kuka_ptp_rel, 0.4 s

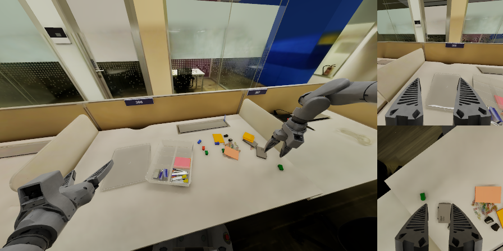R joints 68 -68 -143 -72 -26 61 41, 456 -490 100, 0 0 -100, 41 91 0, 74. L joints 146 4 -26 -168 -34 5 18, 285 411 234, 86 32 -39, 35 -94 0, 119. Base. Camera 56 27 631, 78 0 -62, 0 -100 0

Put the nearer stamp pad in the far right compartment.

R: GRIP(75.3)
L: GRIP(119.1)
SET_base({forward 19.9, left 0.9, turn_left -0.07})
